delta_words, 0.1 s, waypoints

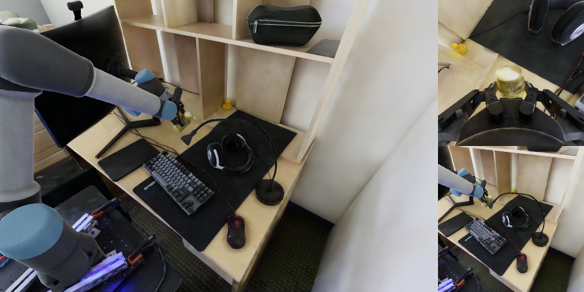R -185 576 859, 45 87 19, -9 26 -96, 63. Camera 697, 0 66 75, 100 0 0

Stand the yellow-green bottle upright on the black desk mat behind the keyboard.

R right 23 up 11 near 51 tipnear 5 cw 3 tipright 16 close 39
